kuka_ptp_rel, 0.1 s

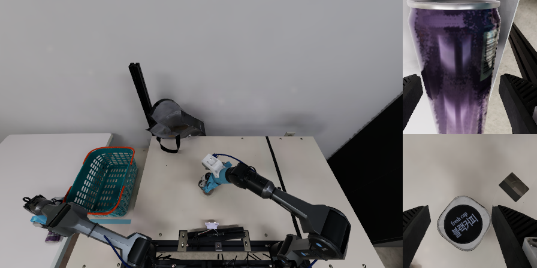R joints 47 87 -70 -1 43 1, 275 21 305, 37 42 -83, 74 -67 0, 70. L joints 71 151 -122 11 60 60, 123 795 35, -15 15 -98, 11 -98 -17, 84. Camera -61 52 1014, 64 0 -77, 0 -100 0

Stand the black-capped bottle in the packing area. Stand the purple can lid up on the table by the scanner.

R: PTP_REL {A1 -0.12, A2 0.00, A3 0.02, A4 0.10, A5 -0.01, A6 -0.17}
R: GRIP(69.6)
L: PTP_REL {A1 0.04, A2 -0.14, A3 0.21, A4 -0.12, A5 -0.15, A6 0.04}
L: GRIP(83.9)
